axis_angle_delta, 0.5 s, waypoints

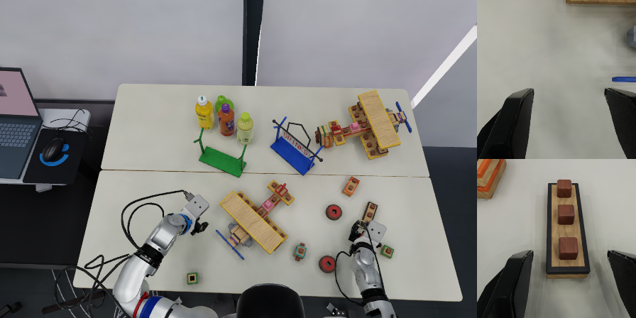R 306 -351 25, 77 -39 -50, -45 -89 0, 55. L 308 185 91, 38 -34 -86, -68 -73 -1, 49. Camera 41 49 1048, 44 2 -90, 2 -100 -2

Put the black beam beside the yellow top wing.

right position: 0.9 -0.4 -1.3; rotation: 0.81 -0.29 0.51 0.5; gripper: 5.0
left position: 0.0 0.0 0.0; rotation: -0.32 -0.70 0.64 0.1; gripper: 5.0
